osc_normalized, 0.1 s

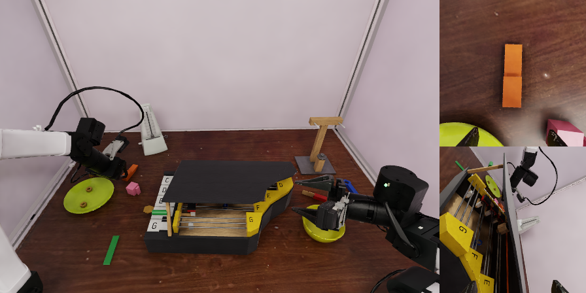R 187 -194 202, 37 92 -12, 48 -8 87, 63. L 417 342 60, 45 -14 -88, -29 -96 1, 61. Camera -163 -8 630, 78 -1 -62, -2 -100 -1

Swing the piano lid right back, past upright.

[0.000, 0.034, -0.007, -0.003, -0.026, 0.027, -0.31, 0.000, 0.000, 0.000, 0.001, -0.003, 0.005, -0.27]
